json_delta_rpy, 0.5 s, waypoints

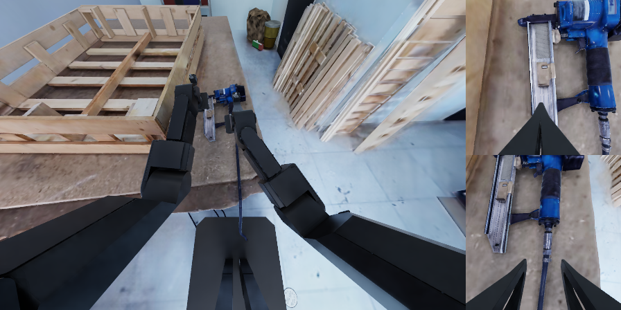R 611 8 123, 61 10 -78, 15 -99 0, 45. L 718 167 121, 54 -7 -84, 3 -99 11, 0. Base. Camera 218 24 549, 50 0 -87, 0 -100 0

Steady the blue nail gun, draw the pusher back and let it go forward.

{"right": {"grip": 0.44}, "left": {"position": {"x": 0.0, "y": -0.1, "z": 0.0}, "rotation": {"roll": -0.1, "pitch": 0.0, "yaw": 0.0}}, "base": {"forward": 25.2, "left": 3.5, "turn_left": 0.0}}
